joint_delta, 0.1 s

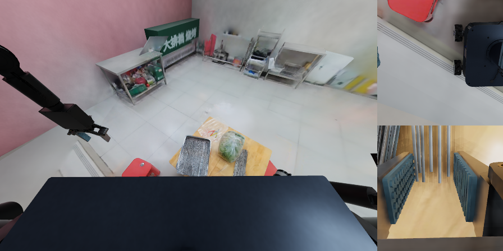R joints -69 28 -77 51 24 50, 221 -491 25, 5 -1 -100, -15 -99 0, 31. L joints -22 8 -111 79 -110 151, 366 423 596, -1 0 -100, -3 -100 0, 84. Torso joints 351. Base. Camera 110 -1 1035, 61 0 -79, -1 -100 0

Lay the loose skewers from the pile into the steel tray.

R506502506518502481493 B500500500
